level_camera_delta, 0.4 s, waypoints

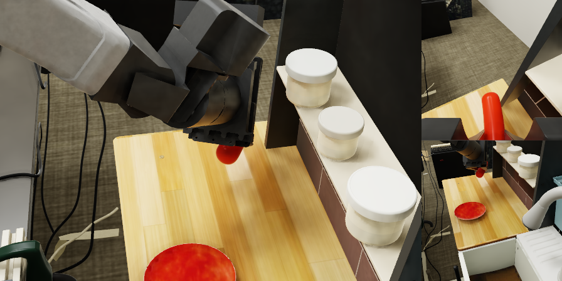R 31 457 562, 33 55 76, 94 -10 -33, 23. Camera 525, 0 64 77, 100 0 0

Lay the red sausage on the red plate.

R460506381499527514477
